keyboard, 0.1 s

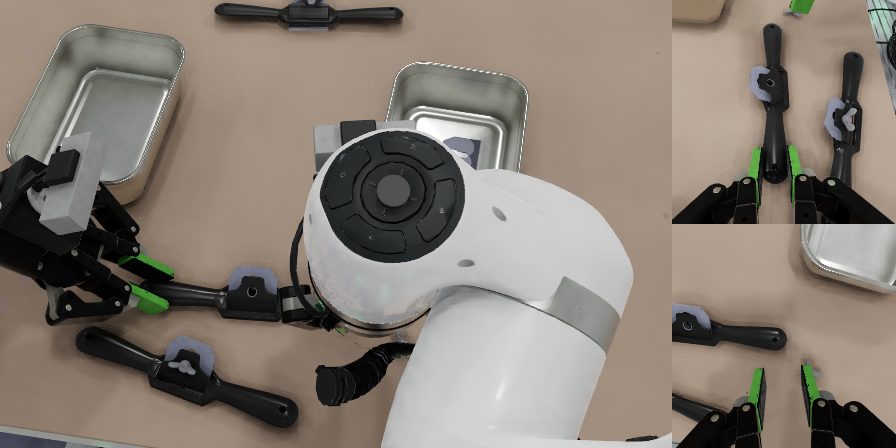R 25 697 359, -1 95 30, 99 -3 12, 36. L -165 735 406, 70 71 -5, -7 0 -100, 26. Camera 752, 0 84 54, 100 0 0

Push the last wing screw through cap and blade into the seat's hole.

R> d10 f2 s4 k3 q2 L> x18
